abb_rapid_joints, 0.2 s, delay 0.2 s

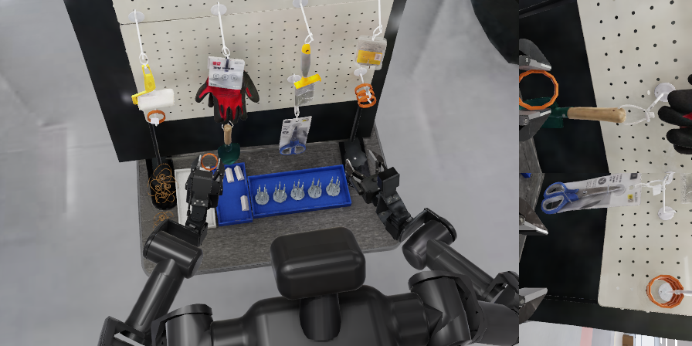R joints -1 -47 32 -102 -40 -7 -17, 520 -235 228, 96 25 -15, 26 -97 4, 61. L joints -6 34 -25 -114 31 24 19, 548 161 261, 94 -23 -24, -26 -96 -10, 44. Camera -262 144 1761, 45 -6 -89, -14 -99 0
T_ROB_R: MoveAbsJ [-1.2,-47.0,32.3,-102.4,-39.8,-6.8,-16.8], vmax, fine, tool0;
T_ROB_R: g_MoveTo 61.5;
T_ROB_L: MoveAbsJ [-6.3,34.3,-25.5,-113.5,31.4,24.5,19.0], vmax, fine, tool0;
T_ROB_L: g_MoveTo 43.6;

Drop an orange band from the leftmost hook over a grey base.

T_ROB_R: MoveAbsJ [-0.4,-42.2,31.4,-98.5,-33.5,-16.8,-20.2], vmax, fine, tool0;
T_ROB_R: g_MoveTo 61.3;
T_ROB_L: MoveAbsJ [-12.9,31.0,-29.3,-111.9,35.4,38.9,19.3], vmax, fine, tool0;
T_ROB_L: g_MoveTo 0.0;
